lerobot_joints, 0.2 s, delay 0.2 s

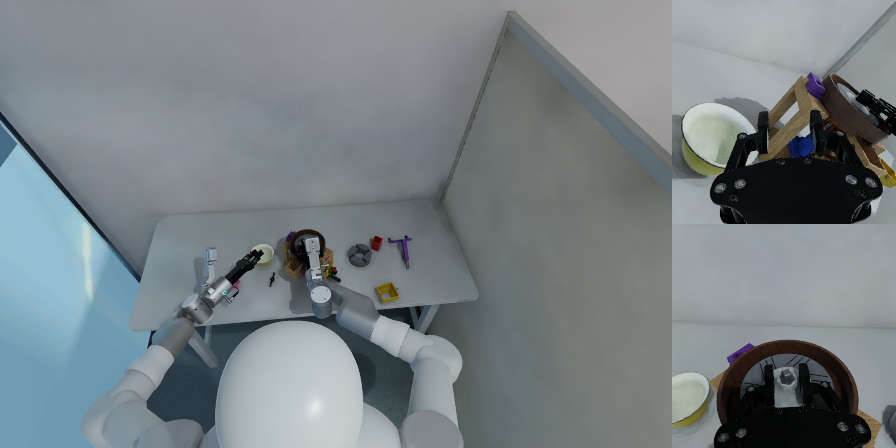R joints 57 17 -76 -80 65 4 -49, 644 16 167, 96 19 -18, 20 -98 0, 22. L joints -41 45 59 -69 -97 -3 -28, 629 193 130, 79 -61 1, -48 -62 62, 35. Camera -57 -51 1142, 63 -3 -78, -3 -100 1
{"right_j1.pos": 56.5, "right_j2.pos": 17.1, "right_j3.pos": -76.5, "right_j4.pos": -80.0, "right_j5.pos": 65.4, "right_j6.pos": 3.7, "right_j7.pos": -48.6, "right_grip.pos": 32, "left_j1.pos": -41.1, "left_j2.pos": 45.4, "left_j3.pos": 59.4, "left_j4.pos": -68.5, "left_j5.pos": -96.7, "left_j6.pos": -3.4, "left_j7.pos": -27.6, "left_grip.pos": 49}

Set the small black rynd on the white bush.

{"right_j1.pos": 54.2, "right_j2.pos": 28.3, "right_j3.pos": -75.8, "right_j4.pos": -92.0, "right_j5.pos": 66.4, "right_j6.pos": 2.5, "right_j7.pos": -46.2, "right_grip.pos": 31, "left_j1.pos": -40.5, "left_j2.pos": 51.6, "left_j3.pos": 64.1, "left_j4.pos": -85.7, "left_j5.pos": -86.9, "left_j6.pos": -3.5, "left_j7.pos": -1.9, "left_grip.pos": 18}
